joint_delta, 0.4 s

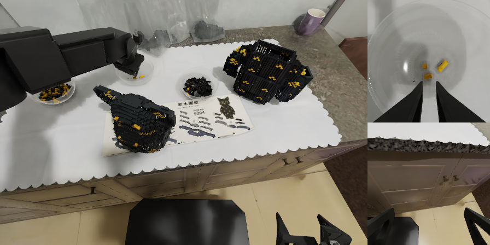R joints 60 7 -8 -119 -2 -3 2, 219 -285 -1, 85 -12 -52, -3 -98 17, 99. L joints 67 -28 -88 60 75 17 -60, 707 229 39, 25 4 -97, -31 -95 -12, 18. Torso joints 95. Base. Camera 218 26 502, 50 0 -87, 2 -100 1

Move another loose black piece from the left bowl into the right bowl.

L516373529596538541477501
